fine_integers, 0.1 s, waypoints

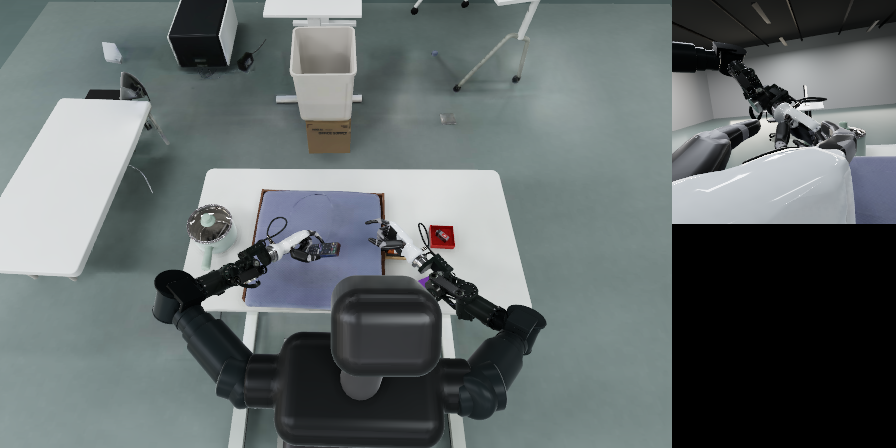R 441 -37 257, -18 95 25, 97 21 -11, 52, tips 9 147 167, 8 212 172, -6 152 121, -27 157 118, -48 161 114. L 425 116 161, -16 -89 -42, 98 -21 6, 42, tips 38 120 189, 41 177 195, 43 128 145, 61 132 143, 79 133 137. Camera -109 29 1241, 50 3 -86, 4 -100 -1
44080,-3658,25671,-9550,-10233,-10751,5158,907,14720,16731,776,21206,17159,-567,15153,12124,-2728,15707,11792,-4820,16093,11408,42484,11603,16139,17158,13370,-10317,4172,3757,12040,18940,4075,17675,19492,4288,12836,14547,6148,13232,14261,7863,13328,13691

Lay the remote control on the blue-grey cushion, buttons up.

44023,-3593,25724,-9664,-10299,-10687,5809,907,14758,16716,775,21196,17161,-567,15153,12124,-2728,15706,11791,-4817,16092,11398,43225,16964,13896,22349,14205,-7538,0,3753,12042,18941,4073,17650,19490,4287,12836,14543,6148,13232,14261,7863,13328,13691
